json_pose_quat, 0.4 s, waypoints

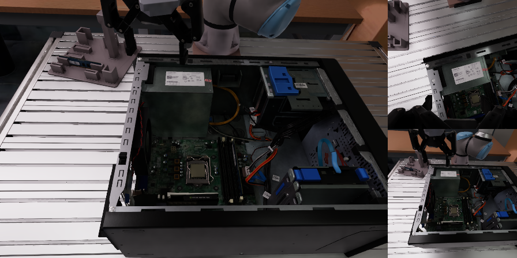R 388 -163 236, -1 4 -100, 28 96 4, 88. Camera 743 -124 485, -62 6 -78, 3 100 5
{"arm": {"position": [0.388, -0.163, 0.236], "rotation": [0.006, -0.144, -0.989, -0.019], "gripper": 0.088}}

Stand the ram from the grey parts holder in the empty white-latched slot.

{"arm": {"position": [0.292, -0.319, 0.193], "rotation": [-0.001, -0.498, -0.867, -0.010]}}
